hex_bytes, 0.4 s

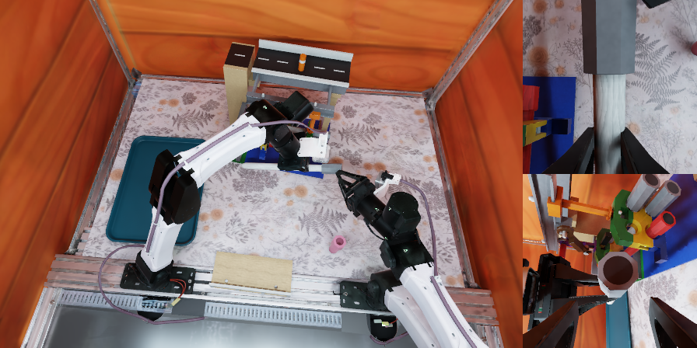R 221 736 377, -52 21 83, 32 95 -4, 51. L 133 760 427, 53 85 -8, -19 2 -98, 19. Camera 940, 1 88 47, 100 -2 0

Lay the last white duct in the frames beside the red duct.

84D7A78748298487F56E4800800800800800800FFF
